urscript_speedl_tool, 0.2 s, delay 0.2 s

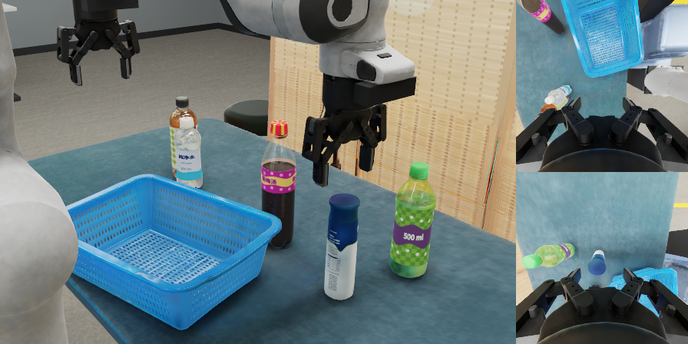R 128 347 791, 0 100 0, -80 0 -60, 85. L -286 269 1048, -1 100 -1, -79 -1 -61, 85. Camera 569, 0 40 92, 100 0 0

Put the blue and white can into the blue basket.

speedl(in_tool([-0.002, -0.011, 0.023, 0.00, 0.00, 0.00]), a=5) # right
rq_move(0) # right
speedl(in_tool([0.000, 0.000, 0.000, 0.00, 0.00, 0.00]), a=5) # left
rq_move(0) # left
